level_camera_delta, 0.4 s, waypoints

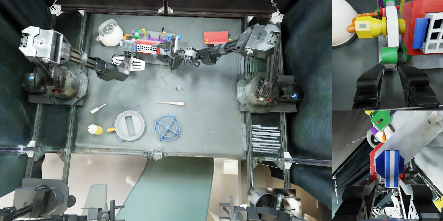R -53 901 454, -98 10 19, -6 73 -68, 31. L -165 989 458, 7 71 70, 99 2 -12, 17. Camera 1016, 0 98 18, 100 0 0

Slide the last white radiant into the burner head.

R517502491499496498469 L522499487500500499483
